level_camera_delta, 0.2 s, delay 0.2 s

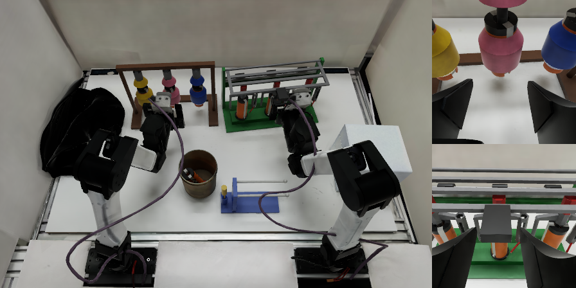R 199 768 640, -12 -13 98, 99 -2 12, 54. L -178 849 666, 7 8 99, 100 -1 -7, 73. Camera 954, -1 85 52, 100 2 0

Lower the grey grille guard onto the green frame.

R499493501502500501501 L500500500500500500501
